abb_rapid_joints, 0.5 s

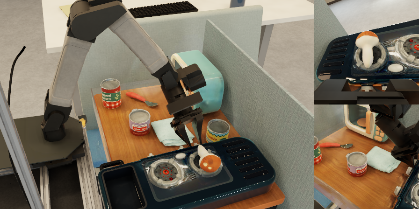R joints -5 113 60 -15 50 83, 379 -136 30, 16 -78 -60, -96 1 -27, 25. Camera 52 -715 692, 26 74 -62, 95 -33 1
MoveAbsJ [-5.1,113.3,59.5,-15.3,50.0,82.9], vmax, fine, tool0;
g_MoveTo 25.2;

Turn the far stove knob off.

MoveAbsJ [-5.4,116.9,66.3,-28.6,48.4,82.0], vmax, fine, tool0;
g_MoveTo 22.3;
